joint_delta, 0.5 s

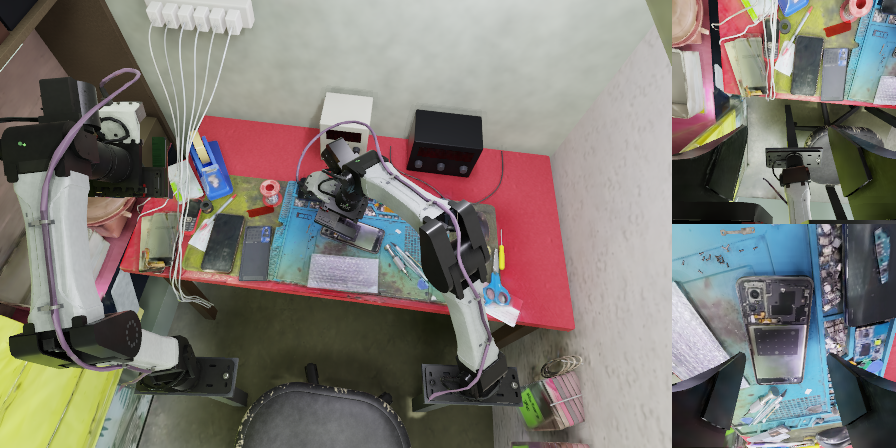R joints 36 128 107 -56 -7 -34, 373 -40 50, 12 23 -97, 94 -33 4, 87. L joints 11 85 111 -87 6 9, 275 348 313, 50 -2 -87, 0 -100 2, 87. Camera -115 -6 919, 48 0 -88, 3 -100 1

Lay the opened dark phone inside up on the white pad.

R504501475514502503500
